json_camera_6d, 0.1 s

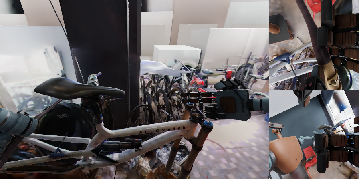R 253 25 426, -87 -8 -49, 46 -46 -75, 144, tips -79 -43 124, -125 -204 92, -100 -216 87, -14 -81 61, 5 -92 52. L -562 224 574, 25 82 52, -96 26 6, 32, tips -72 79 104, -77 126 112, -50 127 108, -12 82 60, 8 92 53. Base. Head 0 24. Camera 1571, -1 -91 -42
{"right": {"position": [0.253, 0.025, 0.426], "rotation": [0.166, 0.882, -0.441, 0.464, -0.465, -0.754], "gripper": 0.144, "thumb": [-0.079, -0.043, 0.124], "index": [-0.125, -0.204, 0.092], "middle": [-0.100, -0.216, 0.087], "ring": [-0.014, -0.081, 0.061], "little": [0.005, -0.092, 0.052]}, "left": {"position": [-0.562, 0.224, 0.574], "rotation": [0.083, 0.513, -0.854, -0.963, 0.260, 0.063], "gripper": 0.032, "thumb": [-0.072, 0.079, 0.104], "index": [-0.077, 0.126, 0.112], "middle": [-0.050, 0.127, 0.108], "ring": [-0.012, 0.082, 0.060], "little": [0.008, 0.092, 0.053]}, "base": [0.000, 0.000, 0.000], "head": [0.000, 0.427]}

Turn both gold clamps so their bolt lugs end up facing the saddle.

{"right": {"position": [0.254, 0.021, 0.425], "rotation": [0.164, 0.882, -0.441, 0.462, -0.464, -0.756], "gripper": 0.145, "thumb": [-0.079, -0.043, 0.124], "index": [-0.125, -0.204, 0.092], "middle": [-0.100, -0.217, 0.087], "ring": [-0.014, -0.082, 0.062], "little": [0.005, -0.092, 0.053]}, "left": {"position": [-0.559, 0.214, 0.569], "rotation": [0.079, 0.521, -0.850, -0.957, 0.278, 0.082], "gripper": 0.000, "thumb": [-0.073, 0.079, 0.104], "index": [-0.077, 0.126, 0.112], "middle": [-0.050, 0.127, 0.108], "ring": [-0.012, 0.082, 0.061], "little": [0.008, 0.092, 0.053]}, "base": [0.000, 0.000, 0.000], "head": [0.000, 0.427]}
